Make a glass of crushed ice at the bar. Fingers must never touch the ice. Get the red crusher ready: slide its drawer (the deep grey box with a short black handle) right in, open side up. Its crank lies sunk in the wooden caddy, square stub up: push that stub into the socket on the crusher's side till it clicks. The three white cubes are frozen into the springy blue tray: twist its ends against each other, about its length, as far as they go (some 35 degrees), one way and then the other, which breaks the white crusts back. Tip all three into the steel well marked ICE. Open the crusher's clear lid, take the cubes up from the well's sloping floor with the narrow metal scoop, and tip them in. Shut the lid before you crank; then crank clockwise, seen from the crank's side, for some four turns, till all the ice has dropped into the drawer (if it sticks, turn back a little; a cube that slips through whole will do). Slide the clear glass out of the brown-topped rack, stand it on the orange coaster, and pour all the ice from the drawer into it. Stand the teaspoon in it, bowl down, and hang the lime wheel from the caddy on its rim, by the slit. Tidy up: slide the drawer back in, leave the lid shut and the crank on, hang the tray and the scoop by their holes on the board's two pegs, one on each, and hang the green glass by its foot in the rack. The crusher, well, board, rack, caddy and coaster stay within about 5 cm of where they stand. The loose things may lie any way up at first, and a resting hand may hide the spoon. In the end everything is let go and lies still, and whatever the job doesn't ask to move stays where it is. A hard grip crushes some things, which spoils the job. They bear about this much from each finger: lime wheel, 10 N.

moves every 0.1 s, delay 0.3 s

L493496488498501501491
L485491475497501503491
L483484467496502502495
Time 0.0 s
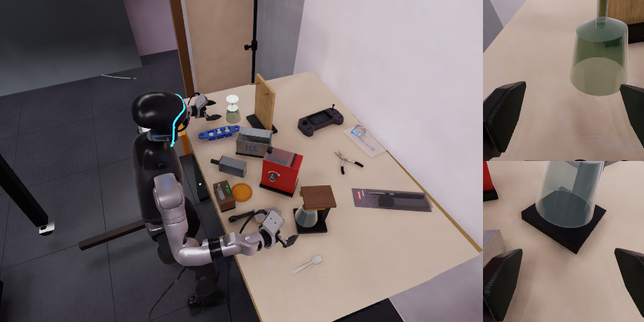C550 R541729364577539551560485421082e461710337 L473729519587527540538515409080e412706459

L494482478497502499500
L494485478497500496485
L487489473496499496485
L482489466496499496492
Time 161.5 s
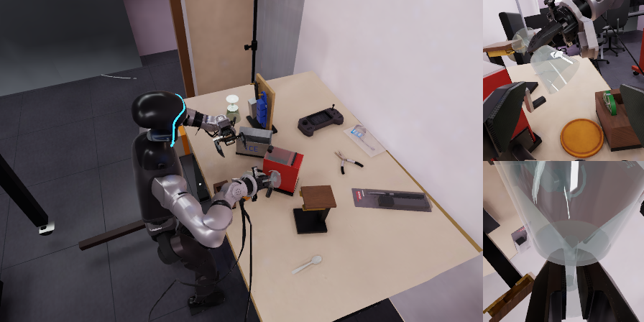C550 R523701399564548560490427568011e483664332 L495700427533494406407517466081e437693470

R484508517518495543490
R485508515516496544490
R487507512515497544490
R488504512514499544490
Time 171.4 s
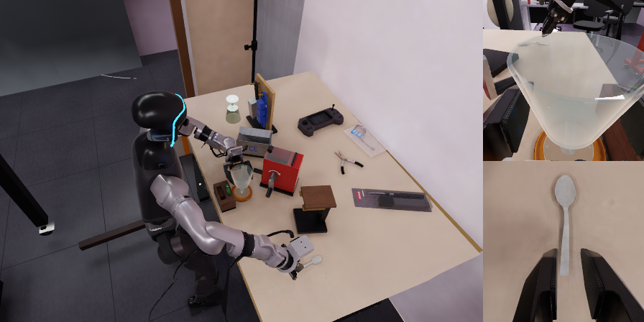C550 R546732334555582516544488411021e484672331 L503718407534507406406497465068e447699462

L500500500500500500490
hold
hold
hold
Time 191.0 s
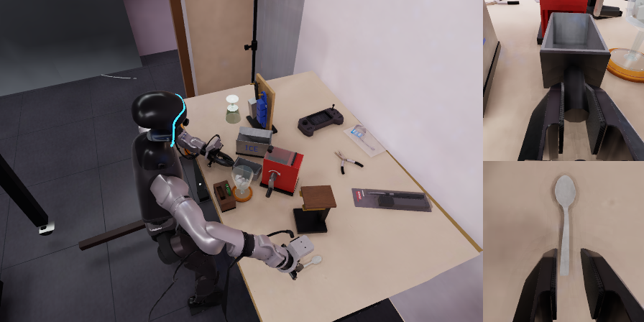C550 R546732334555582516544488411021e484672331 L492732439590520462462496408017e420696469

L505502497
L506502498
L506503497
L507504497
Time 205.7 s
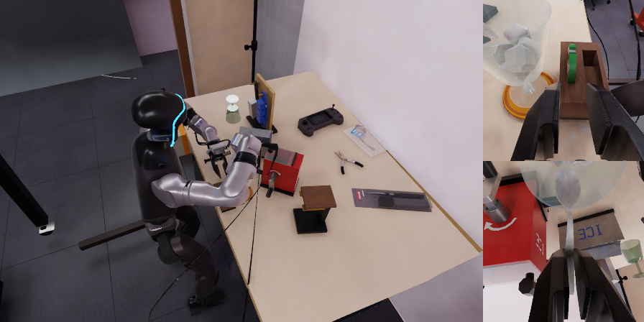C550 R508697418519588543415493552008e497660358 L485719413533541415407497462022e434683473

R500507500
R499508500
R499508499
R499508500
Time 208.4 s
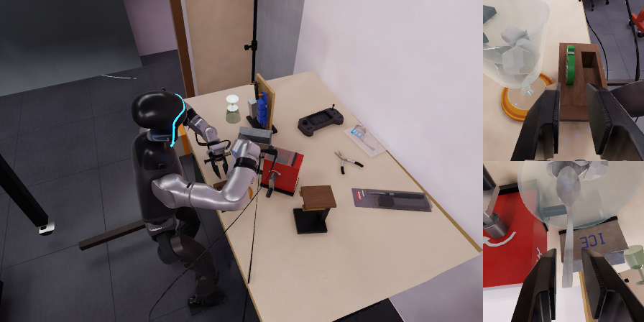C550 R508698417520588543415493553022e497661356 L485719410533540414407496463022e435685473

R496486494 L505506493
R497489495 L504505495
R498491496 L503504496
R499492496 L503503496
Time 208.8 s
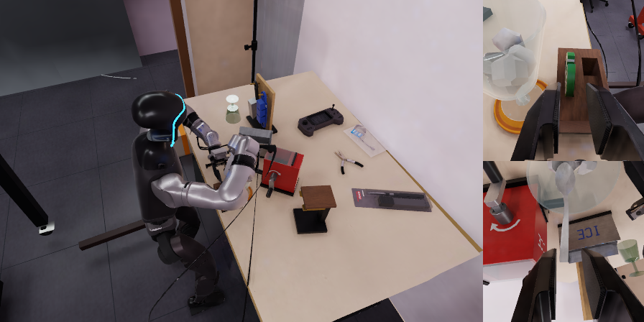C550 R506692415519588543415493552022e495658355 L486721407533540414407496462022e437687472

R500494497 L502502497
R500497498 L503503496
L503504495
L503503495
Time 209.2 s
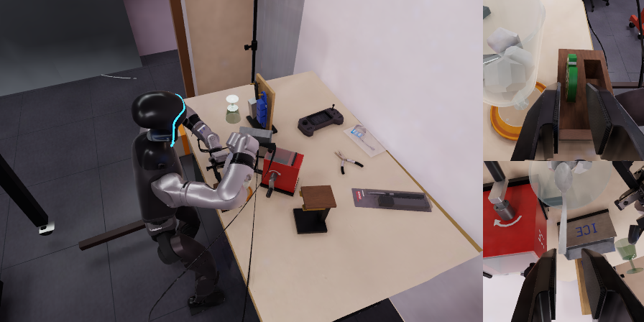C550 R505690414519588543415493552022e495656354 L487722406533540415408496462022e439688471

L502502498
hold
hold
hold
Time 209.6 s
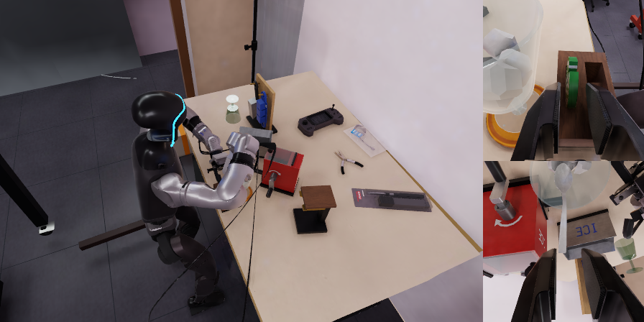C550 R505690414519588543415493552022e494656354 L488723404533541415408496462022e440689470

hold
hold
L500500500500500499485
L500500500500500499485
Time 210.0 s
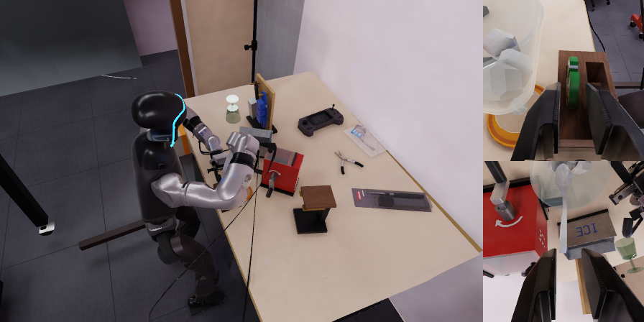C550 R505690414519588543415493552022e494656354 L488723404533541415407496462022e440689470

L500500500500500500494
hold
hold
hold
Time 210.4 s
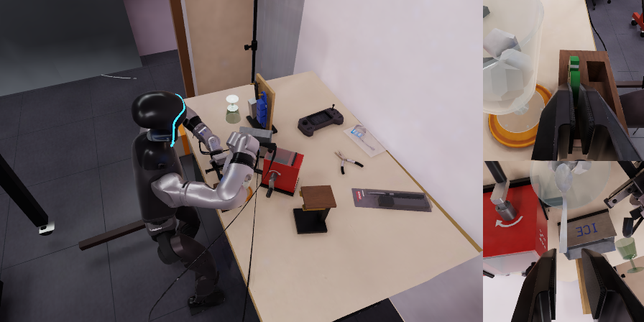C550 R506690414519588543415493552022e494656353 L488723404533541415407497462007e440689470

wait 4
R496496497513493501500 L500494500
R491492494526485501500 L500487500
R492489489535481498500 L500481500
R493483490538479495500 L500479500
R498480486541483494500 L499475498498499500500
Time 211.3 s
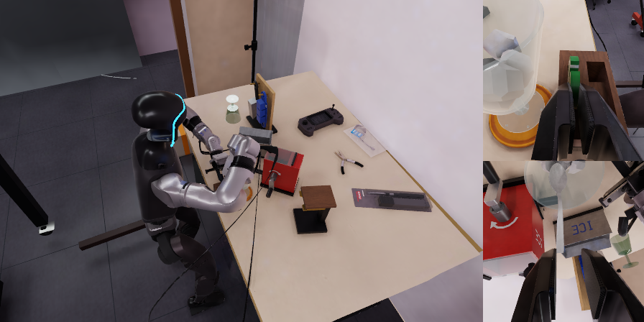C550 R505691411511583555414480547022e492661348 L488722404533542415407497463007e440688471

R502478484543486493500 L498471497
R503477482544490492500e465539473 L499459490488500504500
R503475482544491492500e471542485 L499450484478501509500
R505472481544493492500 L507446496467500509500
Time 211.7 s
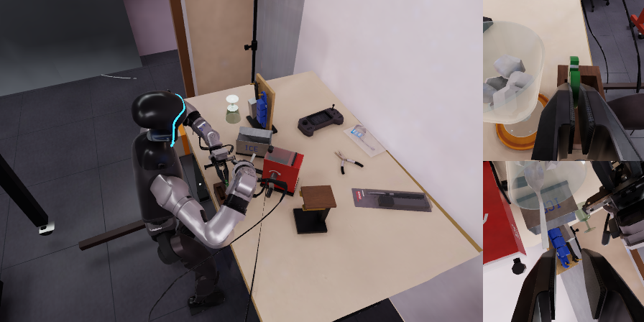C550 R503690403494542590410458514022e483678332 L487712403533539414407496463007e440684472

R508473480542495492500 L515445511462499506500
R504484487526498494500 L524448526460496504500
R501495493510499496500 L527450532461495503500
R498500497e499491495 L535456527473501501500
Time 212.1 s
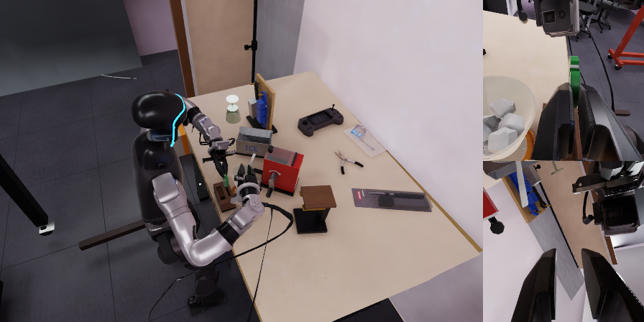C550 R505682397488490599408463485022e475690328 L489696403530509405409473469007e441684472

R497502499e499489494 L544461521484508497500
R496501500 L533477513494506497500e531501486
R496501500 L517492511e512503493
R497501500 L504498507
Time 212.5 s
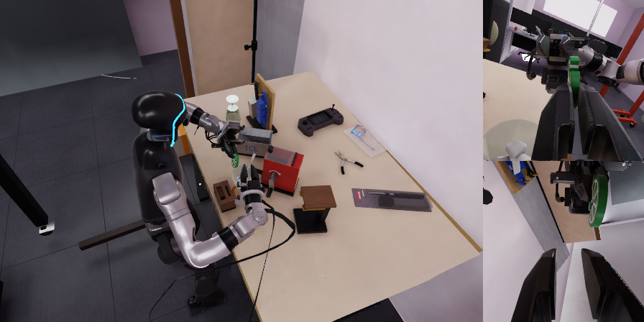C550 R506681396488487598407467484022e474693328 L499682409526481405408466482007e443687470

R497500500 L501496503
L501497502
L501497502
L501498502
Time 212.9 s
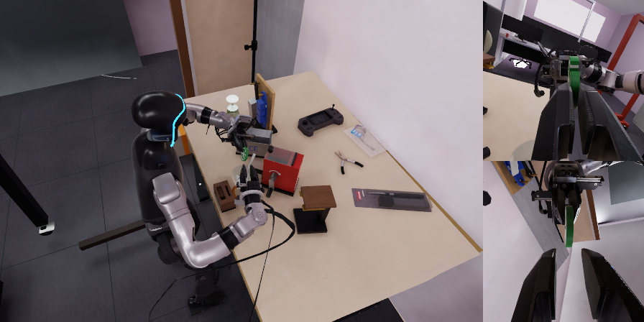C550 R505681396487486598407466483022e474691328 L503681412526479406408464483007e449687467

hold
hold
hold
hold
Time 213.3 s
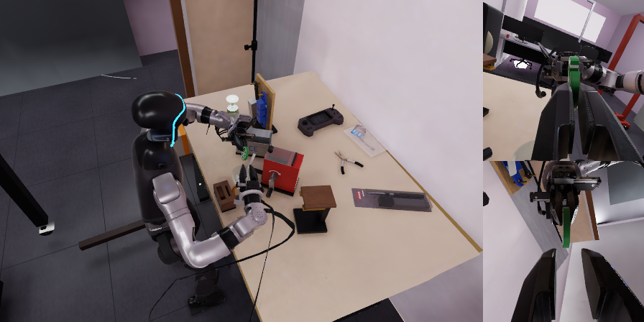C550 R505681396487486598408466483022e474691328 L504681412526479406408465483007e449687467

hold
R499500507
R499499514
R499498513
R499499512
R498500511
R498499512e506497503
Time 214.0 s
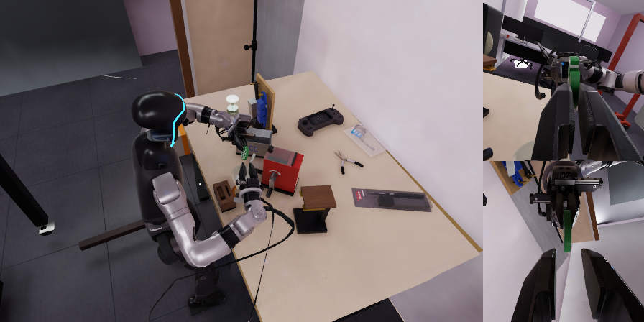C550 R504681399487486598407466483022e475692328 L504681412526479406408465483007e449687468

R498499510e506495502
R499498509
R499498509
R499497509
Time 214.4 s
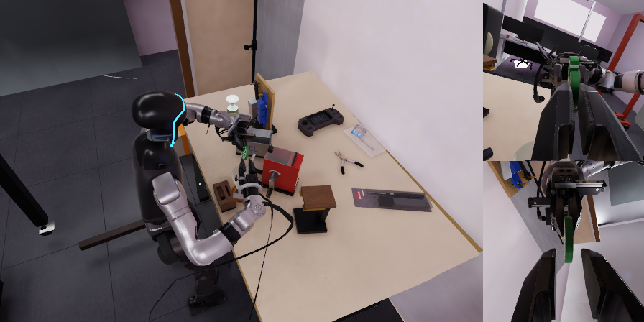C550 R504681403487487598408466483022e477692330 L504681412526479406408465483007e449687468

R499498507
R499498504
R500499503
R500499502
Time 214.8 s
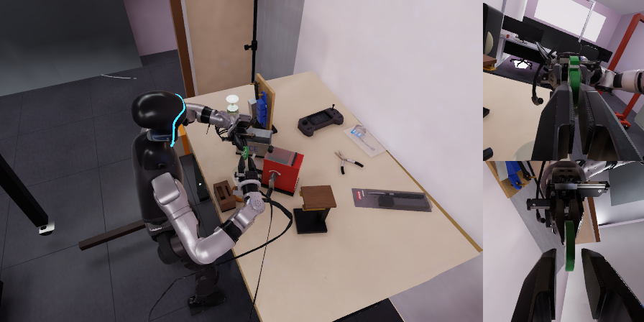C550 R504681405487486598408466483022e478691330 L504681412526479406408465483007e449687468

hold
hold
hold
hold
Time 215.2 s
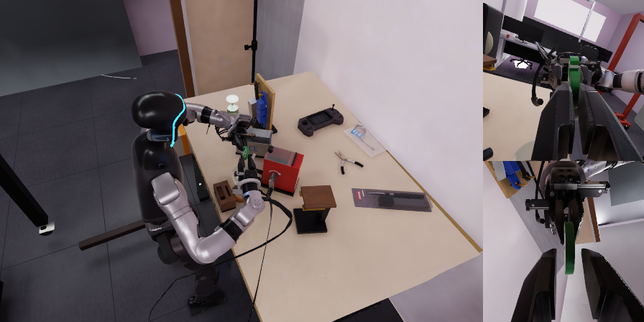C550 R503680405487486598408466483022e478692331 L504681412526479406408465483007e449687468

hold
hold
R500500500500500500486
R500500500500500500486
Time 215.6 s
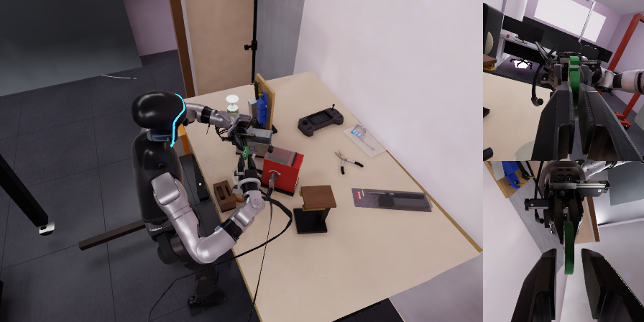C550 R503680406487486598408466483022e478692331 L504681412526479406408465483007e449687468

R500500500500500499492
hold
hold
hold
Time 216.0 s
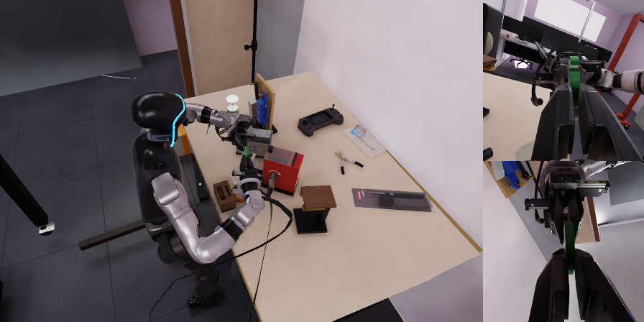C550 R503680406487486598408466483007e478692331 L504680412525479406408465483007e449687468

hold
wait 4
L500500499500500500515
L500500499500500500515
L500500500500500500508
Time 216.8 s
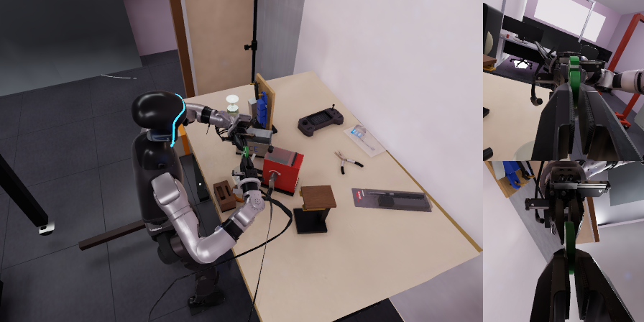C550 R503680406487486598407466483007e478692331 L504681412526479406408465483010e449687468

hold
hold
hold
L496503515
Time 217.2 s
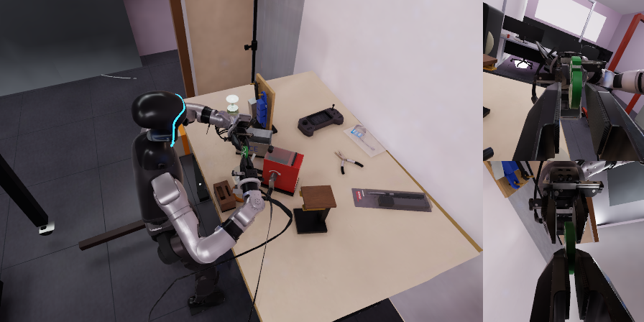C550 R503680406487486598407466483007e478692331 L503681413525479406408465483021e447687468

L493506530
L491514544502490501508
L490519549504481502508
R509492501508505513500 L488521552506473502514
R517483502517510525500 L490519551506469501510
R524477499522513535500 L490520552507466500515
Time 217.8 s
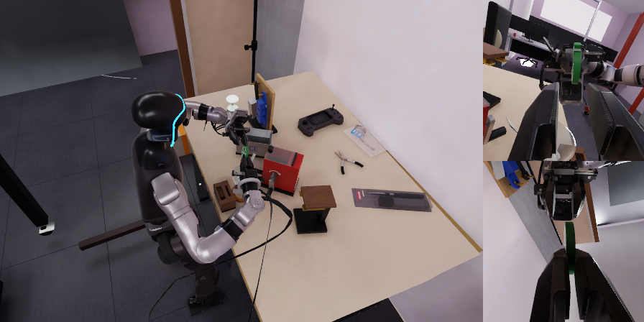C550 R504680406488485598408465483007e477693331 L500688429541485410413463467031e437685471

R526477496521514537500 L491519553507465500511
R527478493517513539500 L491519555507464500515e464491498
R527481491515512541500 L491520556508464500510e471494496
R527488489511511542500 L491520557509464500515
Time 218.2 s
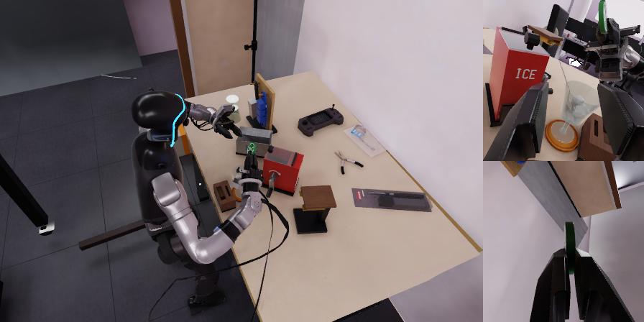C550 R512674406515464592425435487007e476698333 L495697448575496433437465431050e422681474

R526493488509510543500 L491519558512465500511
R524502488505508544500 L488523559511464501519
R521508488504506546500 L486525560511463503514
R514518489501504546500 L485528560510463504508
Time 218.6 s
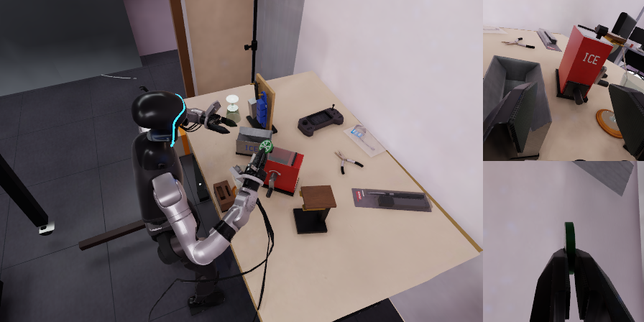C550 R523671402546469583463408487007e474700333 L491705468596503472474472408070e413680472

R509524490499502546500 L483531559510464505500
R499530492497499546500 L482533560510464505500
R492535493496497546500 L480533560510464506500
R481536496496494545500 L480533559510463506500
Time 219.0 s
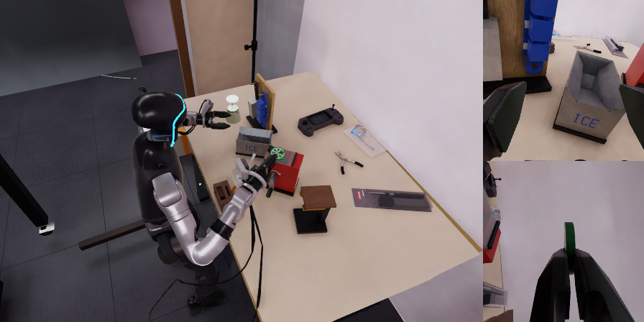C550 R529677397561500579516402488007e474698332 L487714488598506517518482403081e411685471

R475536497495493545500 L479533559510463507500
R468533499496492545500 L483524538507477507500
R464530500496492545500 L487515519505490507500
R461524501498491546500 L491509505502498505500
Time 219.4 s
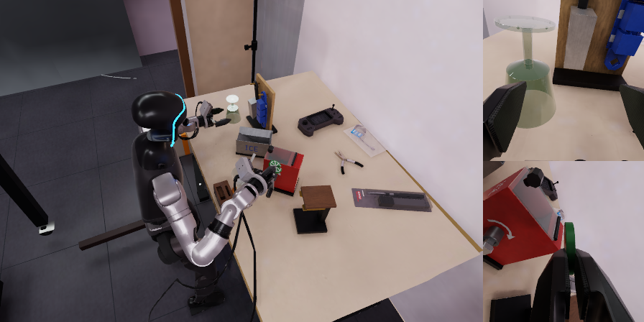C550 R524690395546536581566425496007e475696331 L483723508582505557558491419081e413692469

R460519500499491546500 L493507502501499504500
R463513499501492547500 L495506499500500503500
R465509498502493547500 L495506499500500503500
R478505498502495531500 L497505499
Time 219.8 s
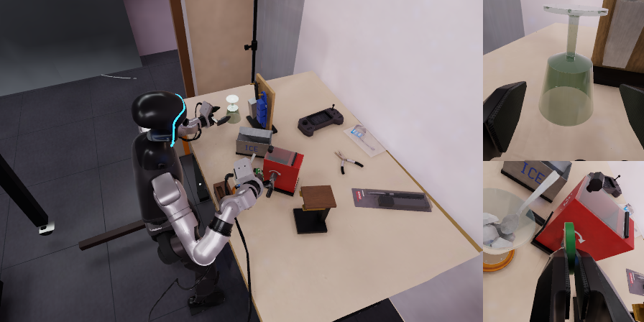C550 R511697396512554583595470506007e477693331 L481724511578506562562495422081e415695468

R489504499500498515500 L498503500
R496503500500499504500 L498502500
R498502500 L499501500
hold
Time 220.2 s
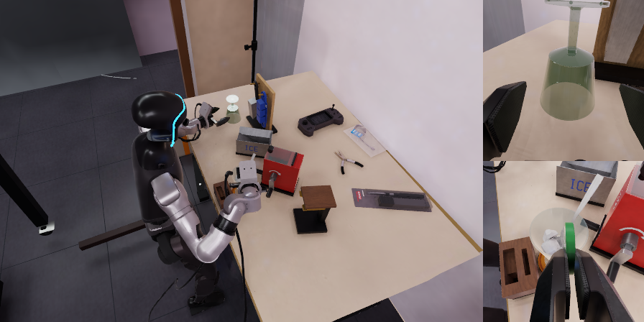C550 R505699395491553584600501510007e479693332 L480725510578507562562496422081e415695468

hold
hold
hold
hold
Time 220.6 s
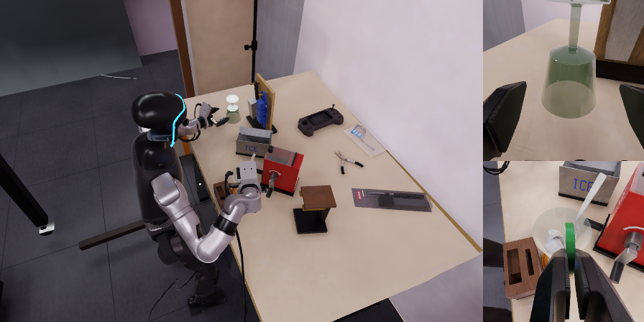C550 R505699395490553584599502510007e479693332 L480726510578508562562496422081e414695468

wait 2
R499502500
R498505501502500501500
R498507501
R499506502
R501506501
R502507501
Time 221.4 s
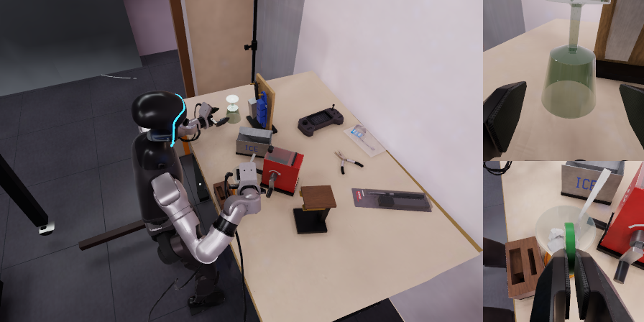C550 R503701395488551585599505511007e478694332 L480726510578508562562496422081e414695468

R502508501
R502508502
R502508501
R502508501
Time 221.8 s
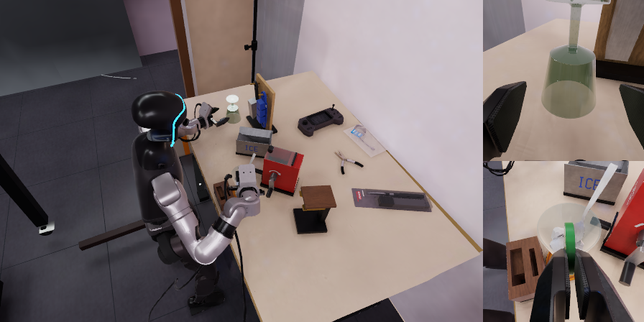C550 R503703396488551585599504512007e477695332 L480726510578508562562496422081e414695468

R502508501
R502508502
R502508502
R501508501
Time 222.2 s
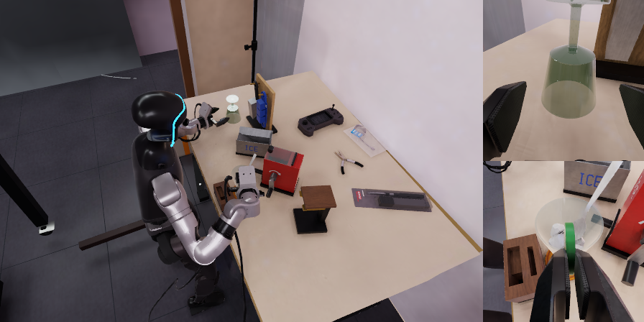C550 R503706396488551585599505512007e476697332 L480726510578508562562496422081e414695468

R501505501
R501503500
R502501500
R502500500
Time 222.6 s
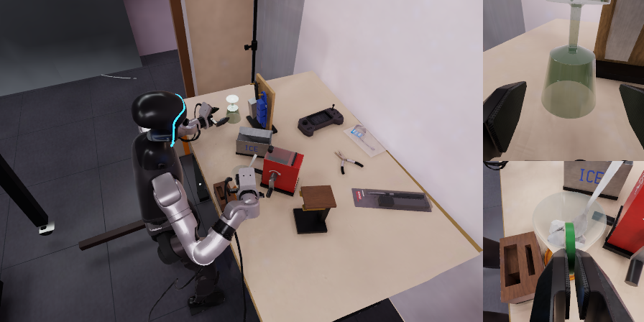C550 R503709397488551585599505511007e475698332 L480726510578508562562496422081e414695468

hold
hold
R501500501499501499518 L511501508
R501500501500500499518 L520502515
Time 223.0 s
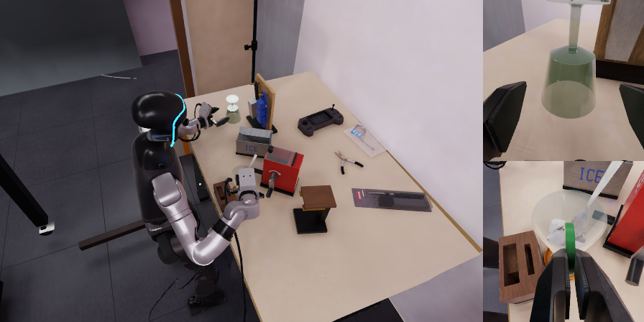C550 R503709396488551585599504511007e475698332 L480726510578508562562496422081e416696468

R500500501500500499511 L516503515
R500496494 L511506515
R501493489 L512505514
R501491487 L514503514499499501500
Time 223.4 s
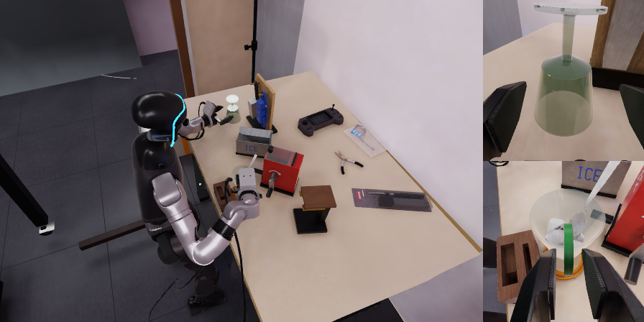C550 R504709396489551585599503510024e475697332 L486725514579507561562497421081e420697468

R501492490 L509503512
R501493490 L505503508
R501494491 L503503505
R501494491 L503502504
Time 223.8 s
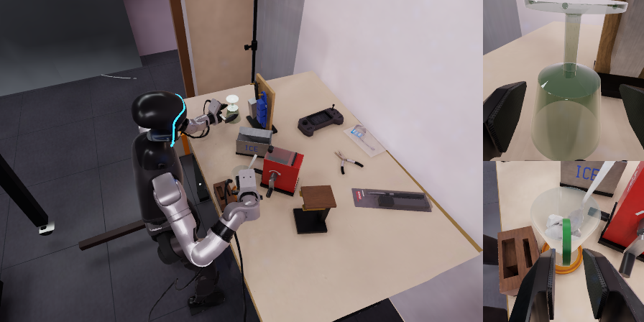C550 R504707393490552585599502510024e474696331 L491726518579508561562498421081e425699467

R501494492 L503502503
R500494492 L503501503
R500495492 L503501503
R500496493 L503501502
